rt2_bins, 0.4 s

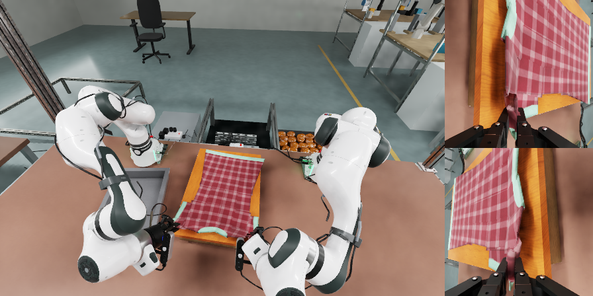R 467 -175 153, -67 31 -67, 70 -3 -71, 11. L 462 130 142, -70 -17 -69, -71 1 71, 13. Camera 825 57 937, -73 -9 -68, -13 99 0

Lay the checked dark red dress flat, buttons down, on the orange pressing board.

0 128 128 128 128 128 128 254 128 128 128 128 128 128 254
